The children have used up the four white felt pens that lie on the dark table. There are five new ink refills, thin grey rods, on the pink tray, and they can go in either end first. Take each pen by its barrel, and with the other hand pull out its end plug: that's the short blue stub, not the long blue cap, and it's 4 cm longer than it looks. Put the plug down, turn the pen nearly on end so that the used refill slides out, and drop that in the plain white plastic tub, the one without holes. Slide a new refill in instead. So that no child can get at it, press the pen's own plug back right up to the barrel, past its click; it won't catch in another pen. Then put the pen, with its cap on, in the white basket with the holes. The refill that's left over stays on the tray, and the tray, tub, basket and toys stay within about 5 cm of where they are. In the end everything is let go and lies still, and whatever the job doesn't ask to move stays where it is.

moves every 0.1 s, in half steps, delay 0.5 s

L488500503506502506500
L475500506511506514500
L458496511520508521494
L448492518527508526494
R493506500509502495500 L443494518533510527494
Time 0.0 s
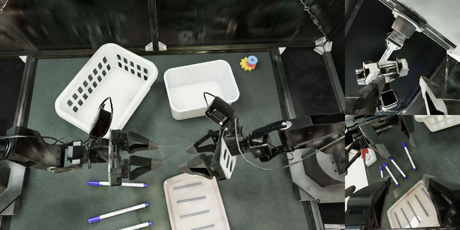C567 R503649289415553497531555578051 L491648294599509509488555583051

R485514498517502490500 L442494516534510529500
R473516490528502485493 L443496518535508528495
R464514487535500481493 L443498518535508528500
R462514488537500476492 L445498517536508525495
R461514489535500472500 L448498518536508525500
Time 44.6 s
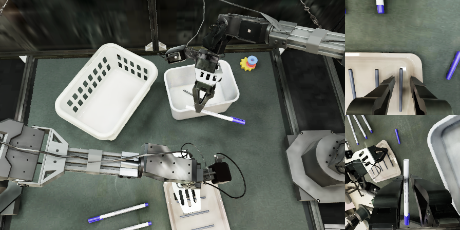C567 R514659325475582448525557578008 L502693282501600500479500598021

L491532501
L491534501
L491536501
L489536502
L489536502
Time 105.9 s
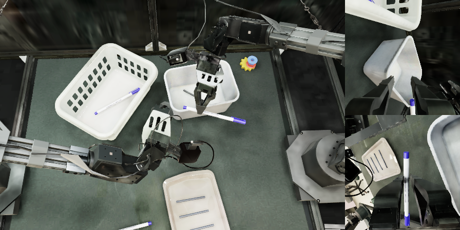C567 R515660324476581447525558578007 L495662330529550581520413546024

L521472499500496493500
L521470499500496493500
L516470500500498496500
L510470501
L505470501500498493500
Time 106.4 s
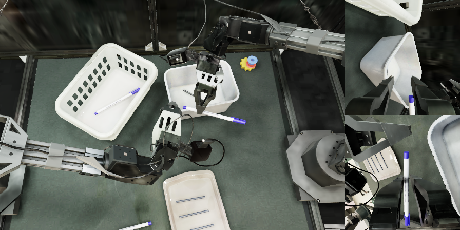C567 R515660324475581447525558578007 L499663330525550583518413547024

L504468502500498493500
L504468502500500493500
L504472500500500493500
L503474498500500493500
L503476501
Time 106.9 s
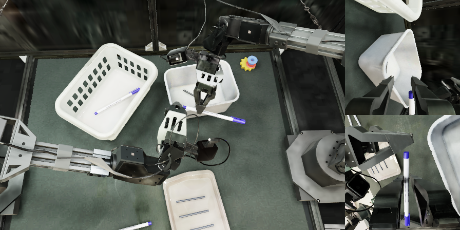C567 R515660324475581447525558578007 L501663330523550583518414547024

L503484501
L500494500
hold
hold
hold
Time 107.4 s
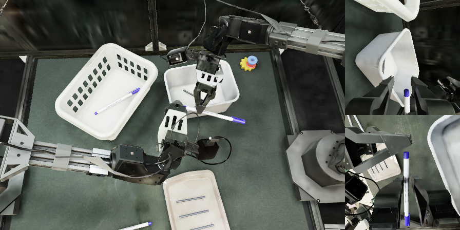C567 R515660324475581447525558578007 L501660331524549584516413547024

hold
hold
L505502497
L511502496
L513504494
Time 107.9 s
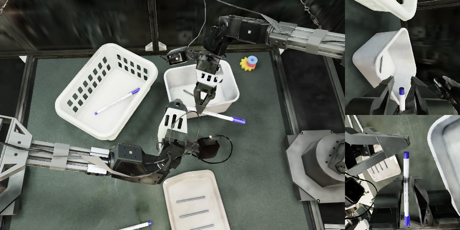C567 R515660324475581447525558578007 L502659331525549584515413547024

L515512493
L515518493
L515518493501502506500
L513518494500504504500
L509516495500504504500
L503518498501502506500
L502518499501502506500
L502518499501502506500
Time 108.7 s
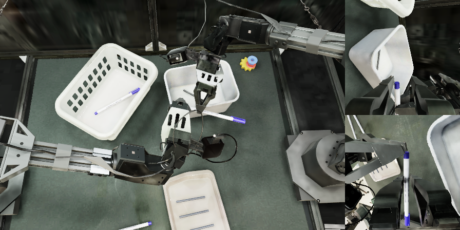C567 R515660325475581447525558578007 L504657330525548584512412547024

L502518499500502507500
L500514500500500504476
L500506500499500503476
L500506500500500500488
L500504500500500500494
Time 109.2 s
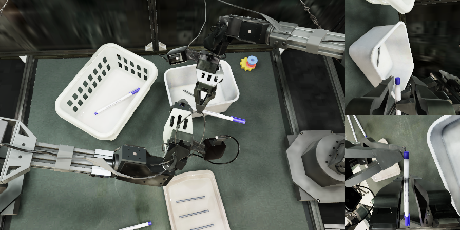C567 R515660325475581447525558578007 L505657330526548584513412547024

L498502501500500500494
L500502500500500500494
hold
hold
hold
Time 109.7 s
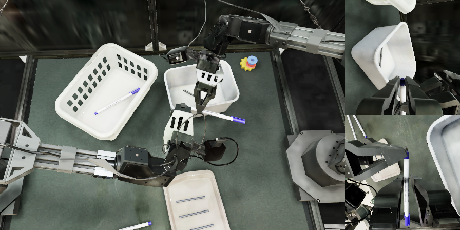C567 R515660325475581448525558578007 L505659329525549584515413546007

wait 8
L487500506
L476500510
L459500513
L442498516
R506502499 L426504517494494501494
R508502502 L419510514490494503494
R505502501 L440520485475492506494
R504502502 L459530459464490506494
R505496509494506501494 L477524446456490505494
R508490514489510504494 L487522440454490505494
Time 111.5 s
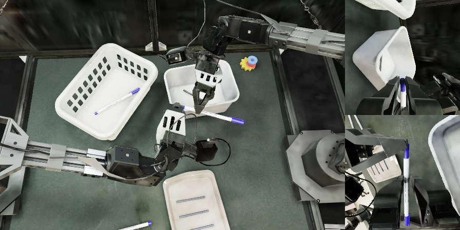C567 R514660324474581448525558578008 L498659331526548583515413546007

R511484522477518509494 L496518435453490503494
R514480527472524512494 L497516434453490503494
R515476528468526512494 L497518434453490503494
R515476528468526512494 L498518436454490505494
R514476527466526513494 L498522438454488505494
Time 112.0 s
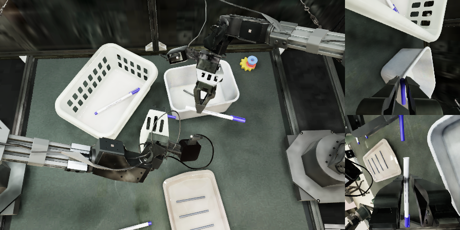C567 R515659325473580446526560576007 L488668324516570570517428568007

R513478525466526513494 L498528443454488505494
R514478527465526512494 L496538451452488506494
R514482527465526512494 L498544454453488507494
R512482528463526513494 L500548465453488507494
R513484529463526513494 L501554471453488507494
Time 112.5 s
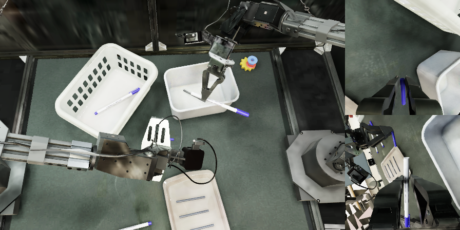C567 R518653332454563438531577555007 L487674309508590543513456589007

R512488523467522511494 L501556483464492503494
R509492518472518508494 L503556493477494500494
R503500510452524475494 L504548495487498498494
R499504503428534446494 L499542498
R499510498417538431494 L497526502
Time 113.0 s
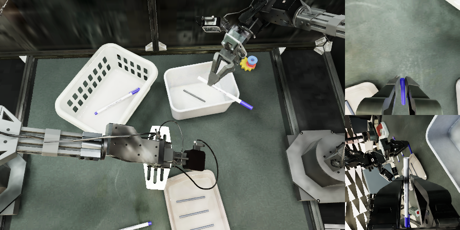C567 R521647339436543436531590529007 L486685298499599510506490599007

R500510496414538428494 L497512502
R501510497414538428494 L497504502
R499508498416538427494 L497502502
R499506498416538427494 L497502502498502501516
R501506497416538427494 L497502502498502501516
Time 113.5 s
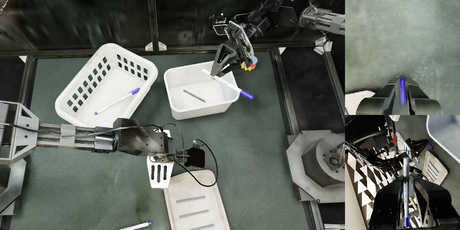C567 R522645342430534438554583484007 L487694297499600501503499600007

R501504497446524453494 L497476502498500501515
R501502497477510481494 L500448500500500500505
R501502497493502497494 L519438477501494497507
L544436453501490495505
L554444435500488493500
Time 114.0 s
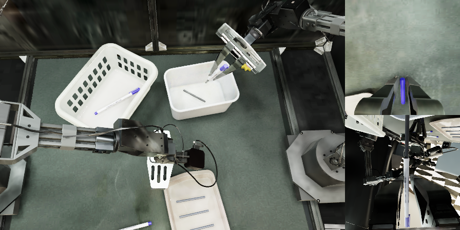C567 R522646342430533437569512429007 L487695297499600500503500600020

L555466420500488496500
L554484419501486497500
L555490420501486497500
L540492443501492497500
R500500500525488522494 L539500444500492496500
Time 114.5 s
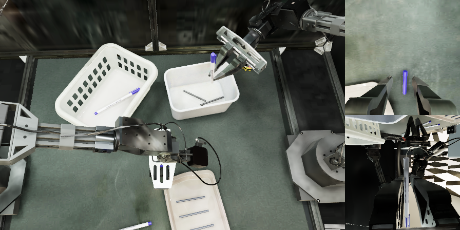C567 R522646342430533437567501425007 L489687293498600500497500600029

R500500500550476544494 L543512439500490496500
R500500500549476543494 L538512447501492497500
R499502503559474551494 L525510459
R498502504570468563494 L515510475
R498502504581464573494 L512506488
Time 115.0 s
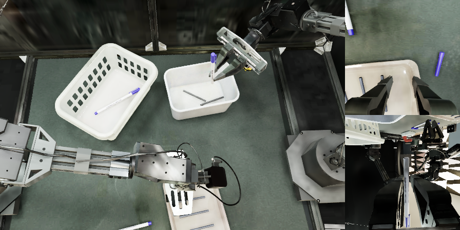C567 R522646341429532437568506427007 L498687279498600500487500599029

R496502505582462574494 L512504493
R494502506582462574494 L509502492
R494502506582462574494 L509502492
R492508498557470545494 L508498493
R488512491534478514494 L505496492
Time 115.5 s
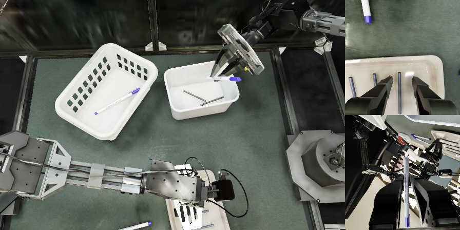C567 R523646341429532437564567463007 L502692273497600500484499599029

R483520480527478495494 L503494493
R480524470532472490494 L505492492
R478526467536470490494 L504494495
R478524467537470492494 L505494497
R477520470537470492494 L504494495
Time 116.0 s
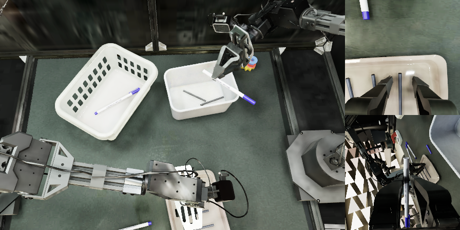C567 R523647341431535437532593517007 L503694273498600500484499599029

R478516471540470492494 L505494497
R477514470540470492494 L504494495
R479512473537472492494 L503496498
R482506483527480495494 L502496499
R485502486524482497494 L502496503
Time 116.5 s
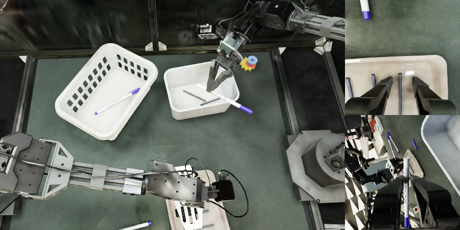C567 R520654334448554434535584542007 L503694273498600500484499599029

R487502489522484498494
R484498489521484499494
R484498489519486500494
R487494494514490501494
R487496494515490502494
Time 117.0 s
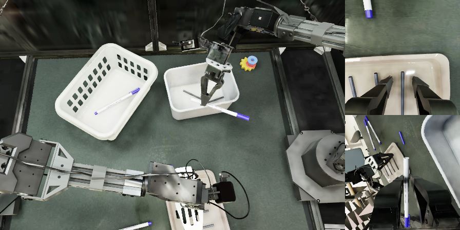C567 R517658328465571439532571563007 L503693272499600500484499599029

R484496493517488501494
R483496491519488500494
R484492493513490502494
R487490498509494504494
R490488503508496505494
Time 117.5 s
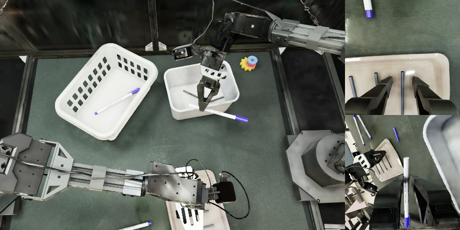C567 R516661326472577443529563572007 L503693272499600500484499599029

R490488503506498506494
R490488503506498506494
R489488502505498504494
R491490501
R495494499
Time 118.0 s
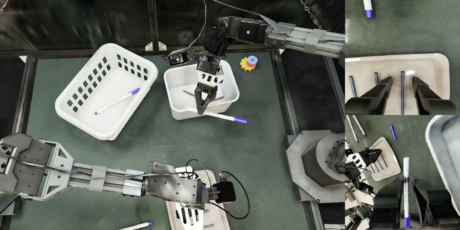C567 R516662324476581446527559576007 L503693272499600500484499599029

R497496499
hold
hold
hold
hold
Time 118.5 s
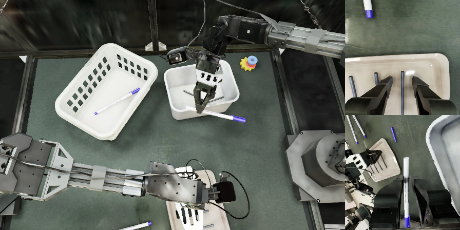C567 R514660325476581447525558578007 L503693272499600500484499599029

L498506501
L498510504
L498510504
L495510503
L493508504
L492508502
L493508504499498503472
L495506503498498501472
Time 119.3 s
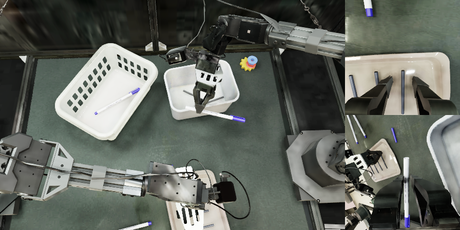C567 R514660325475582448525558578007 L504694272500600500484500599029

L496506505501500502484
L497506507
L497504507
L498504508
L499474510
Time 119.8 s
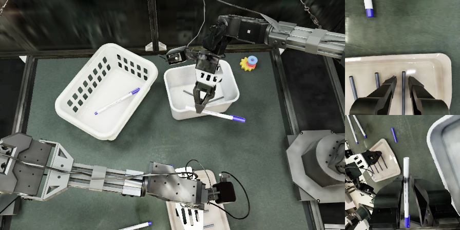C567 R514660325475582448525558578007 L504694271500600499484501599004

L497446511
L496420524513510502497
L501400532525522499497
L494406548532528499497
L489420556535530500497
L484434559535530500497
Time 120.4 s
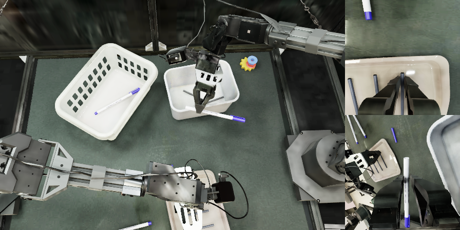C567 R514660325475582448525558578007 L501693273496600501483498599004

L479448562534530503497
L484464540524522502497
L487464540522522501497
L483464550526524501497
L489468539522520501497
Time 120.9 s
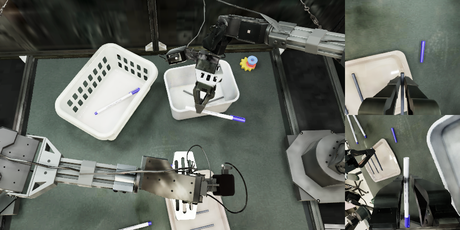C567 R514660325475582448525558578007 L499677287495597524502476597004

L487466545523520500497
L483464557527522502497
L488468547522518501497
L487468552524518502497
L484466559527522502497
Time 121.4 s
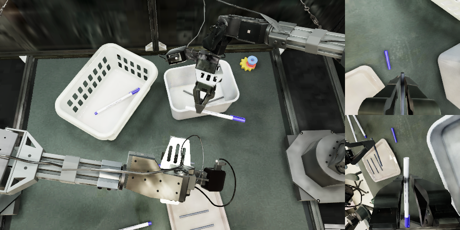C567 R514660325475582448525558578007 L494671298498590543519458589004

L487470548522518501497
L485470553524520502497
L483468561527522502497
L487472548522518501497
L487470552524520502497
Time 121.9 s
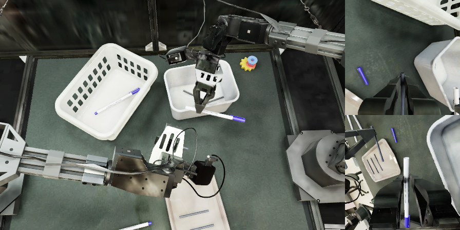C567 R514660325475582448525558578007 L490665310503580559534443575004

L483468561528522504497
L488474547523518503497
L487472552524518502497
L486474555525522503497
L487476548523520503497
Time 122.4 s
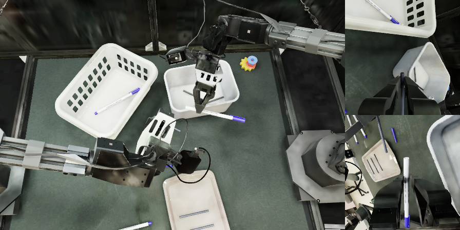C567 R514660325475582448525558578007 L486659322510569572546433558004

L498482543517514501497
L510486536513510502497
L514488531510508501497
L512492523508506502497
L513500511
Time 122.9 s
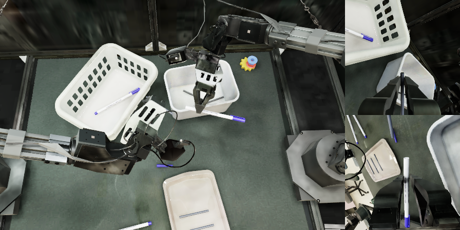C567 R514660325475582448525558578007 L482653335520555581556425537004

L517506497
L522510489
L525512487
L527512483
L526514482
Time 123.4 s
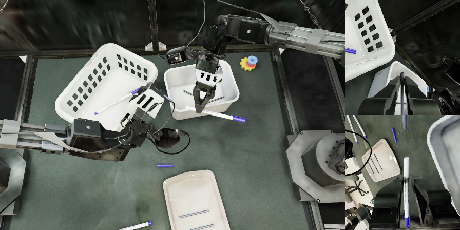C567 R514660325475582448525558578007 L484650341524549584558424528004

L522510482
L517508485
L513508487
L513508490
L513506490
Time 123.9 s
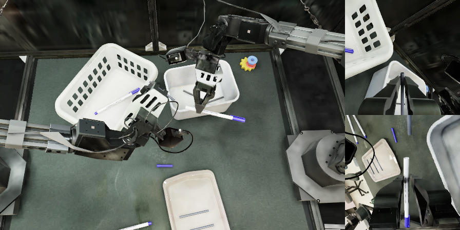C567 R514660325475582448525558578007 L486651341524549584558424528004

L513506490
L510506489
L506502491
L502502496
hold
hold
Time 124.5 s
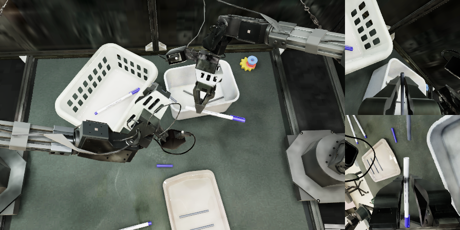C567 R514660325475582448525558578007 L487652340524549584558424528004

hold
L506500499
L511500496
L512500493
L514500492
L515500491
L514500492
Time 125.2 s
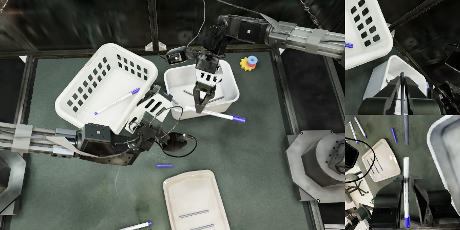C567 R514660325475582448525558578007 L488652339524549584559424528004

L509498495
L503500498
hold
hold
hold
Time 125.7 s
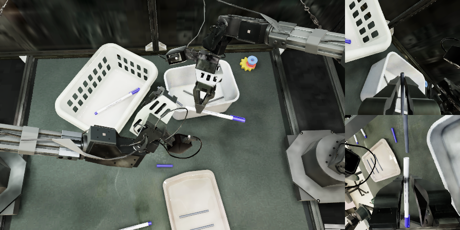C567 R514660325475582448525558578007 L491652338524549584558423528004

hold
L502498499
L503498498
L503498498
L502502496
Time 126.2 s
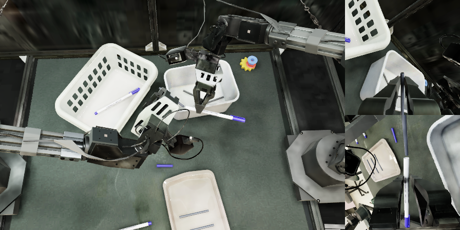C567 R514660325475582448525558578007 L492652338524549584558424528004

L506502494
L508502493
L508500493
L506498494
L504496495499500498497
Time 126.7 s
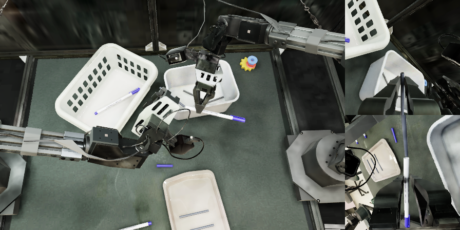C567 R514660325475582448525558578007 L492652338524549584558424528004

L503496498500500496497
L503496498499498494497
L503496498497496490497
L501500497497496488497
L502500499496494486497
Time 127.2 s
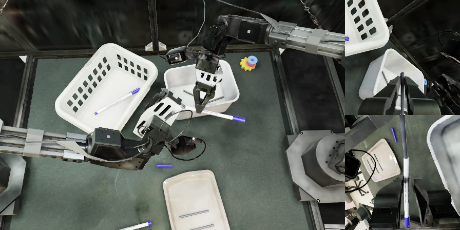C567 R514660325475582448525558578007 L493652337524549584558424528004

L501504497495492480497
L500508496494492475497
L499514494493488469497
L499516491492488467497
L501516490492488467497
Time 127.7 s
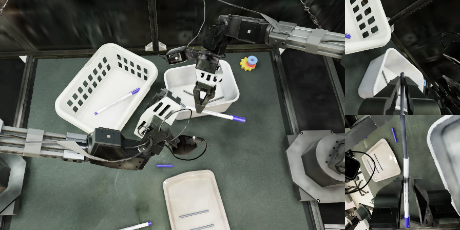C567 R514660325475582448525558578007 L493652337524550583554422531004

L504514491494490471497
L505514492495492477497
L509510492497494479497
L511510491497494479497
L512510488497494479497
